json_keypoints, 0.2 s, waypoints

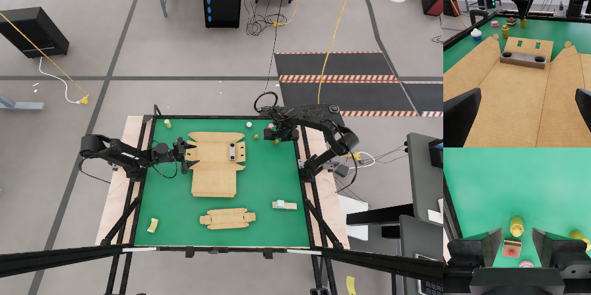R 189 -312 46, 1 1 -100, 3 100 1, 45. L 82 138 97, 24 -93 -29, -97 -25 0, 79. Camera -302 -5 1027, 41 1 -91, 1 -100 -1
{"right": {"points": [188.1, -313.0, 165.7, 188.0, -344.5, 45.4, 190.0, -279.9, 45.9]}, "left": {"points": [53.8, 249.3, 132.6, 34.5, 125.9, 97.1, 130.4, 150.5, 97.6]}}

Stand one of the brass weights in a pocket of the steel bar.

{"right": {"points": [188.1, -313.0, 147.4, 187.4, -326.9, 27.3, 188.6, -297.5, 27.5]}, "left": {"points": [52.6, 248.8, 133.0, 34.7, 125.2, 97.0, 130.9, 151.3, 97.8]}}
